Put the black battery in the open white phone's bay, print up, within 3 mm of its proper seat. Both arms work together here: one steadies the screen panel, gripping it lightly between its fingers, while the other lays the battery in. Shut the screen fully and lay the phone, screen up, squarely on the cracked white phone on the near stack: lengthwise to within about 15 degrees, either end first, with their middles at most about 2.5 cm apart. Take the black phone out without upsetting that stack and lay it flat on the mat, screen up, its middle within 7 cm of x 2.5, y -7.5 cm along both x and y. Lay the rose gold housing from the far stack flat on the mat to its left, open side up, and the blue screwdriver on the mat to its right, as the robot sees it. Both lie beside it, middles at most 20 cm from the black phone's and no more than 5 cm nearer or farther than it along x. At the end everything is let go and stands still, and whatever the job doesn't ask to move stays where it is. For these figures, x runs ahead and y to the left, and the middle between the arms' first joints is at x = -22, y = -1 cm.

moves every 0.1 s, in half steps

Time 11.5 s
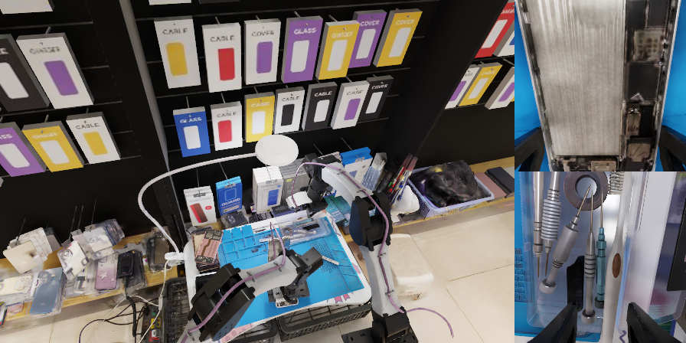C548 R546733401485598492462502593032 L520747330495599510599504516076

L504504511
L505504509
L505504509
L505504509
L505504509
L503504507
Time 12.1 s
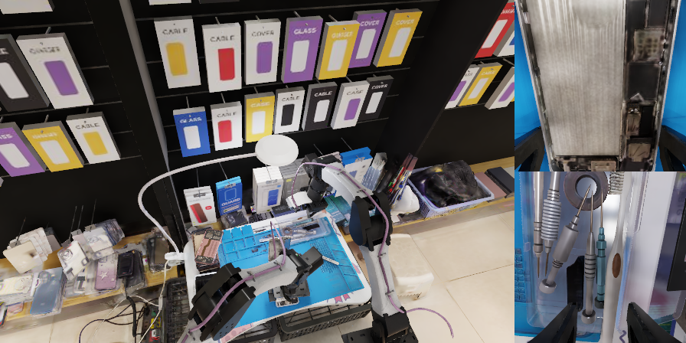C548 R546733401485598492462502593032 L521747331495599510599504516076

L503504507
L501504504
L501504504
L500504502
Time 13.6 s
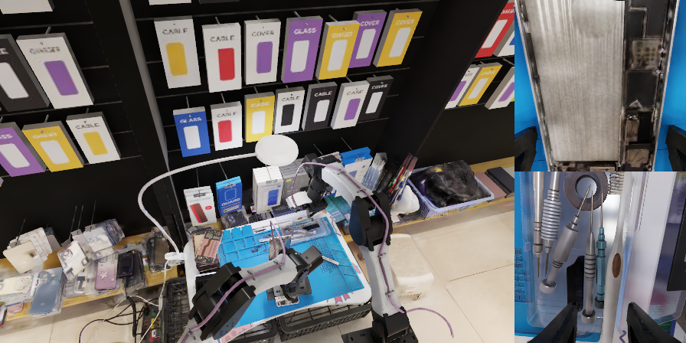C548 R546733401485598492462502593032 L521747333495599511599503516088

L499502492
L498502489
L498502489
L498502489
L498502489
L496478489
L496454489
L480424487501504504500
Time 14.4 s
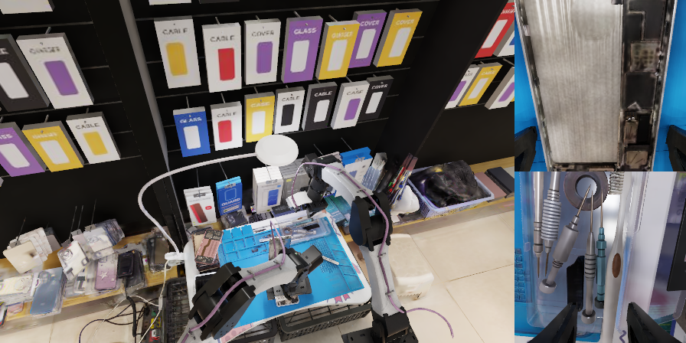C548 R546733401485598492462502593032 L521747333495599511599503516088

L468394487506506503500
L440370484514512502500
L418352483522516500500
L400352482526518500500
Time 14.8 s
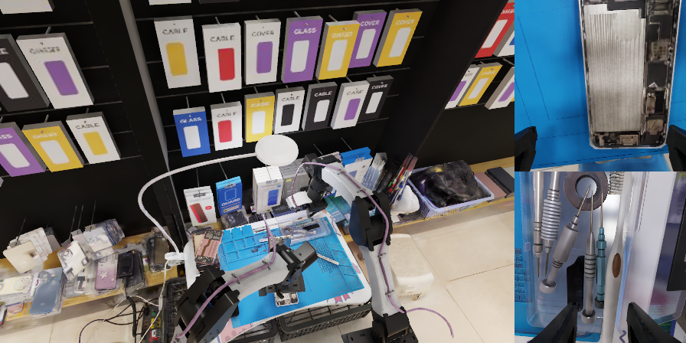C548 R546733401485598492462502593032 L512735332494598518599504512088

L397362484528520502500
L396376492528522504500
L393384497529524507500
L392390507531526507500
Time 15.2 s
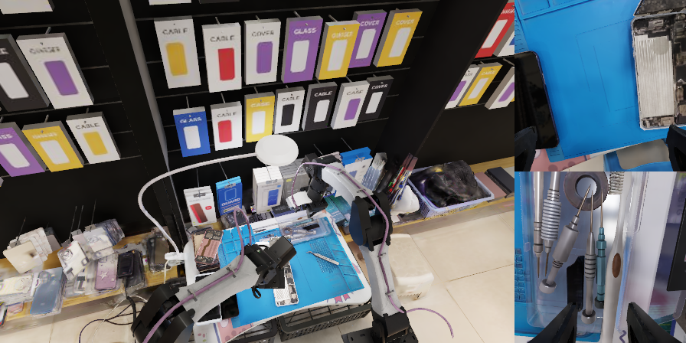C548 R546733401485598492462502593032 L496719332494594533600505504088

L390392515533528507500
L393396525533530507500
L397400534535532508500
L413410535534532505500
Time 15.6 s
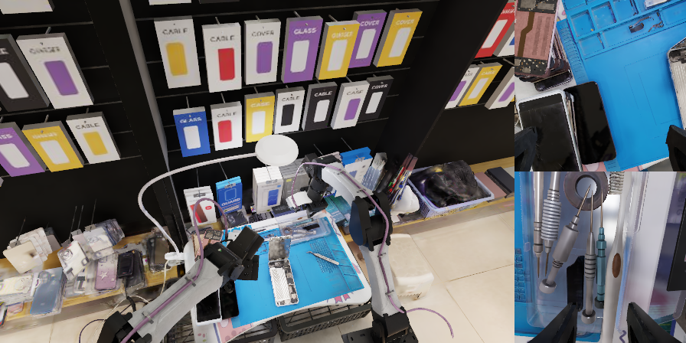C548 R546733401485598492462502593032 L477707338494588547600509496088

L428420531532532505500
L447428526528530502500
L471442514522526500500
L485446508519524497500
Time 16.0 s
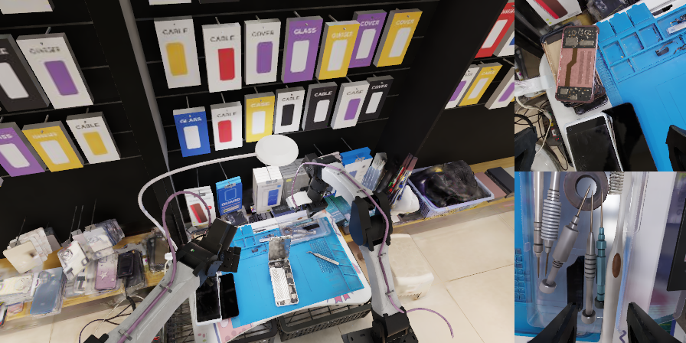C548 R546733401485598492462502593032 L466701344494582556598515489088

L489448504517524495500
L487448506517520493500
L489448502517518493500
L498452500516518490500
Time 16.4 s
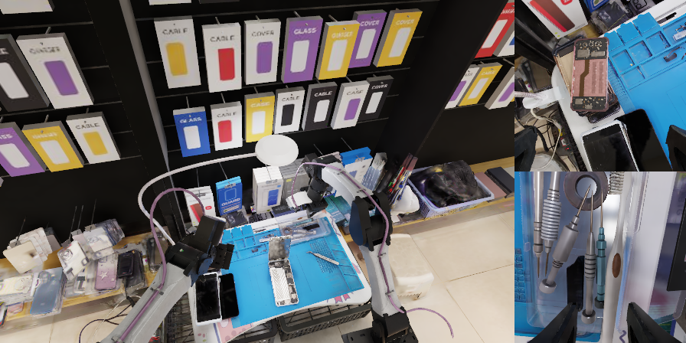C548 R546733401485598492462502593032 L461698346495580560597517485088

L503454496516516490500
L505456497514514490500
L505456495514514490500
L505456497516514490500
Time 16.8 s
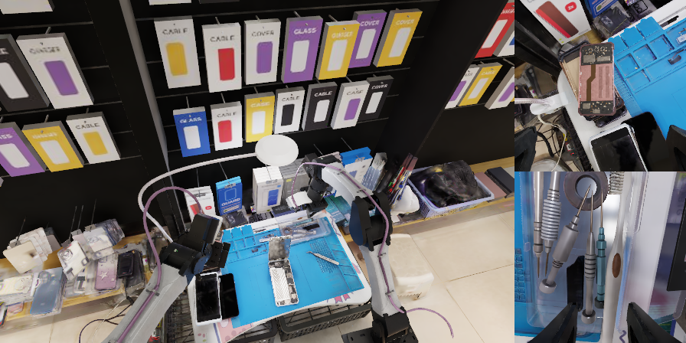C548 R546733401485598492462502593032 L458697348496579562597518482088

L505454495516512490500
L509456493514512490500
L513460492512510490500
L516462490512510490500
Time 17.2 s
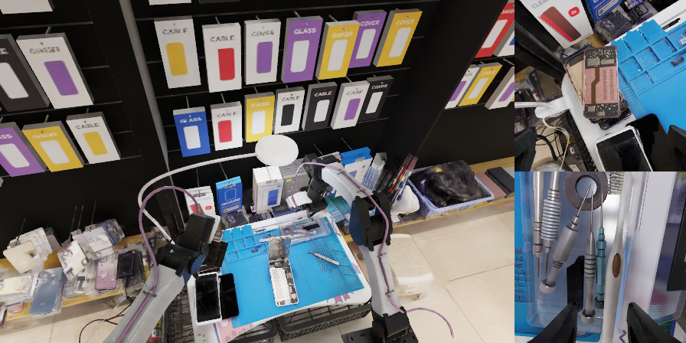C548 R546733401485598492462502593032 L457696348497578563596519481088

L518462491512508488500
L518462491510508487500
L516464488510508487500
L514468490510506489500
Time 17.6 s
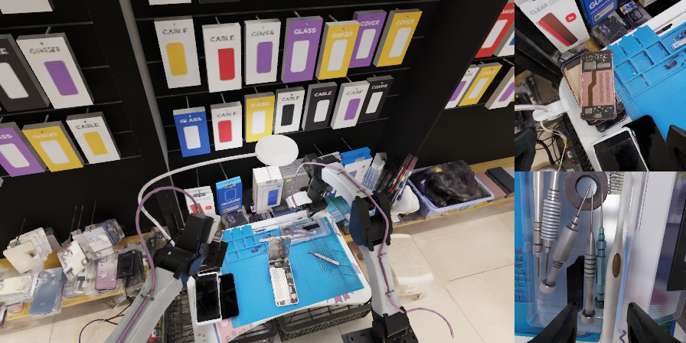C548 R546733401485598492462502593032 L458694348501576565596517480088

L509478493507504493500
L507490497
L506500501
hold
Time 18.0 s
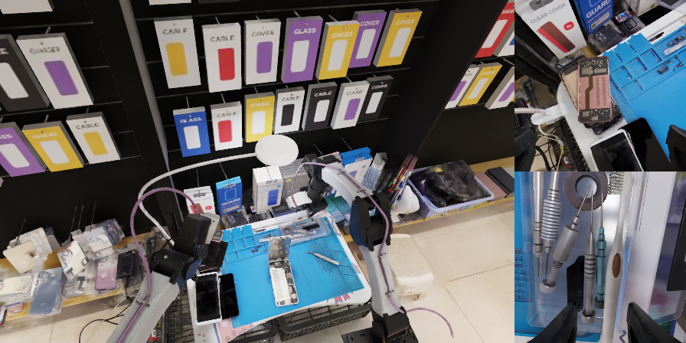C548 R546733401485598492462502593032 L459692347503574567597515479088

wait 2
R481510493501500496492
R464518486501500492492
R448524482502500488487
R440528480502502486491
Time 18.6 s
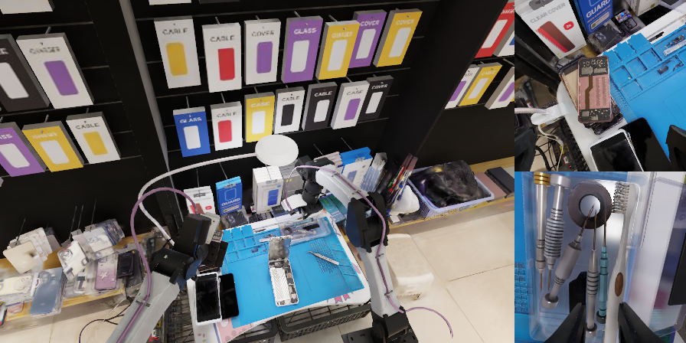C548 R541734398488599492461503592018 L459692347503574567597515479088

R461524490502504488495
R471530493500506488493
R474536496500506488493
R474540498500506488500
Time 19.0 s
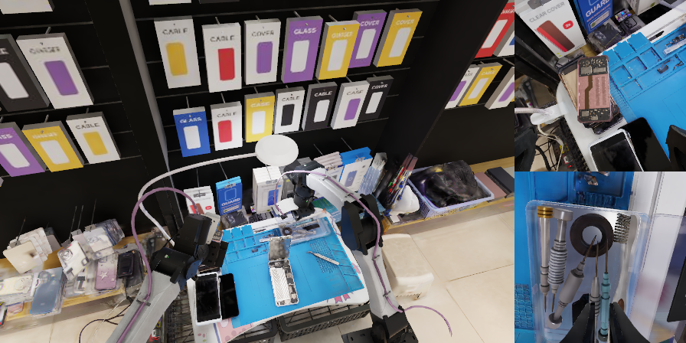C548 R536736396493600493462504592009 L459692347503575566597515479088

R476544498500504490500
R480542501499502494500
R485540506
R493538507
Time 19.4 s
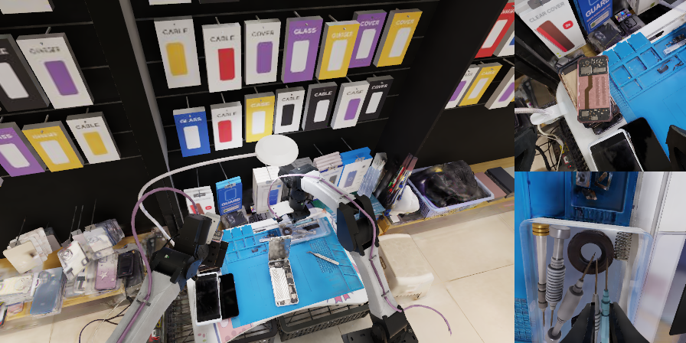C548 R533738395495600493462504593009 L459692347503575566597515479088

R495542505
R495544503
R496548501
R498548498497502495500
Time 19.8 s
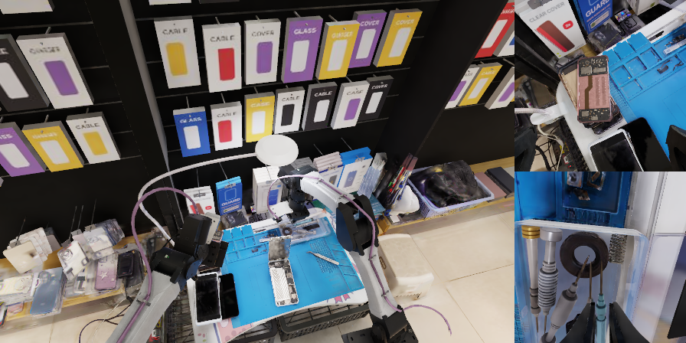C548 R532740396495600494463503593009 L459692347503575566597515479088

R498542498497500495500
R498536498497500495500
R496530499
R496530499
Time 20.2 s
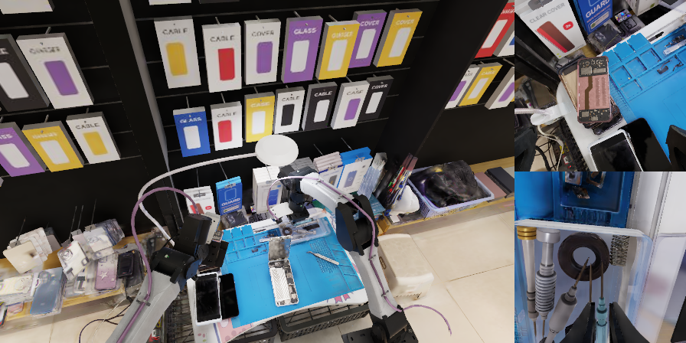C548 R533741396495600494463503593009 L459692347503574567597515479088

R496530497
R496526497
R498518500
R500506500
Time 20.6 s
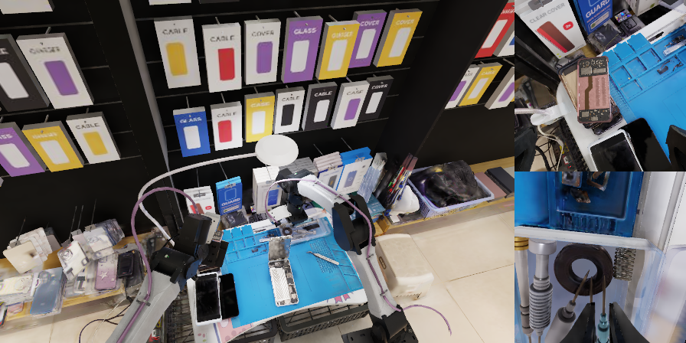C548 R532745395497600493463506593009 L459692347503574567597515479088

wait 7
R500498502
R499500504
R499500504
R499502506
R497502506
R499500506
R497504506
R499508504
R497512504
R497514504
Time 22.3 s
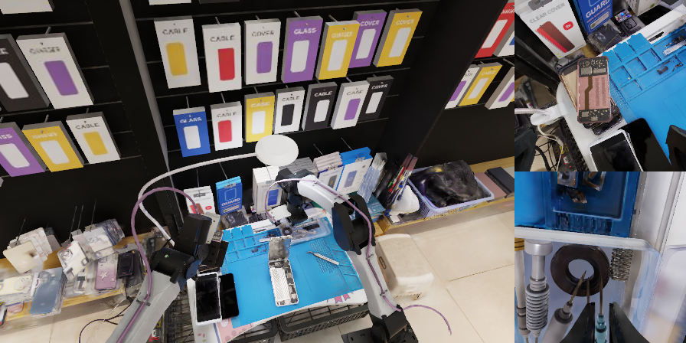C548 R532745396497600493463505593009 L459692347503574567597515479088

R500518502
R500522500
R500520498
R500518498
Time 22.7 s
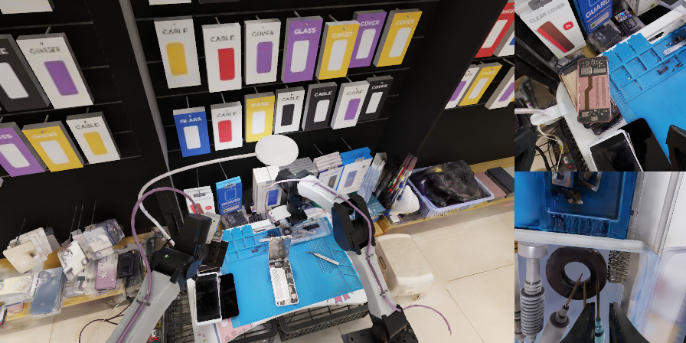C548 R532746396496600494463504593009 L459692347503574567597515479088

R500516498
R500514498
R502514498
R503514496
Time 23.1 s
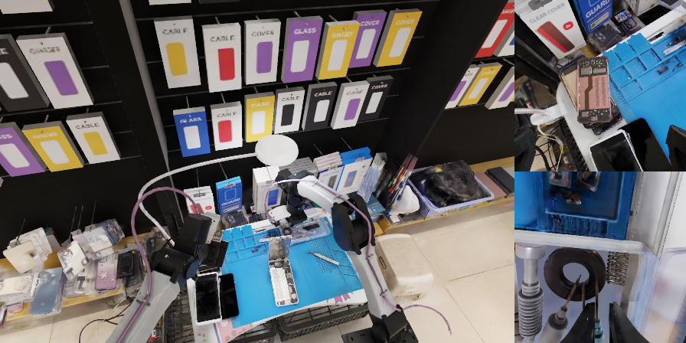C548 R532747396496600494463504593009 L459692347503574567597515479088

R502512498
R500508498
hold
hold
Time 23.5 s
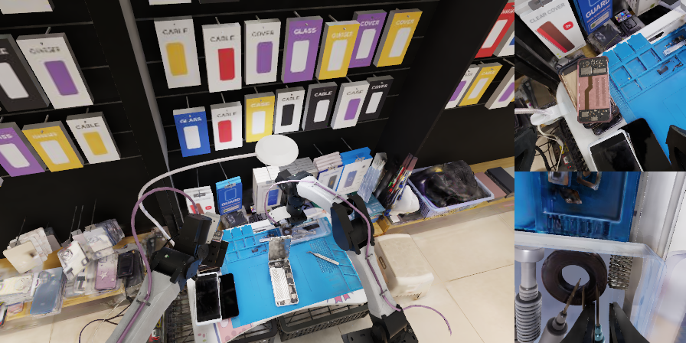C548 R532748396497600493463505593009 L459692347503574567597515479088

R500502500500500500495
R500502500500500500495
hold
hold
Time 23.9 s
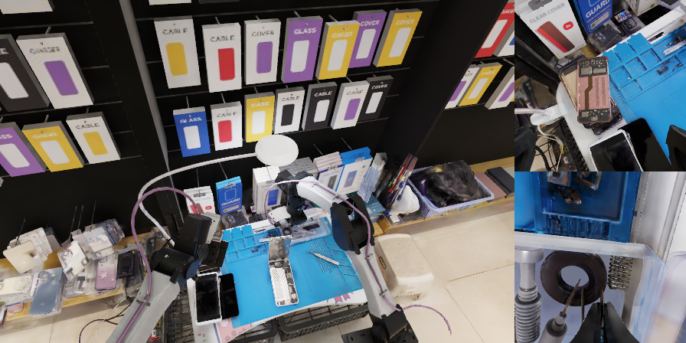C548 R532748396497600493463505593001 L459692347503574567597515479088

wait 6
R500486498500504500500
R501472496500506500500
R501454494500512500500
R503438492500518500500
R506416489500530502500
